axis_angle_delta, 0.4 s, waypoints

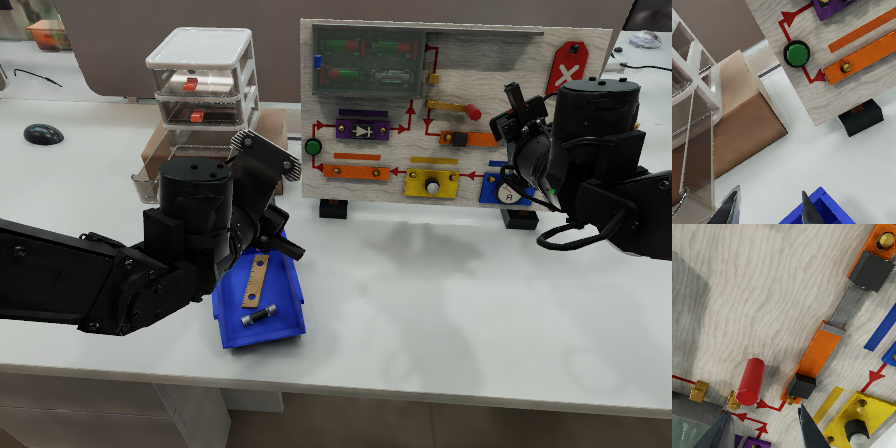R 468 -172 208, 97 6 -25, -19 -48 -86, 33. L 393 151 144, 95 -12 -30, -24 -87 -42, 31. Camera -30 33 483, 74 3 -67, 5 -100 1

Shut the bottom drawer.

right position: 2.6 3.0 0.7; rotation: -0.15 0.07 -0.99 5.1; gripper: 3.4
left position: -0.9 4.6 -0.7; rotation: -0.84 0.13 0.52 11.5; gripper: 3.1
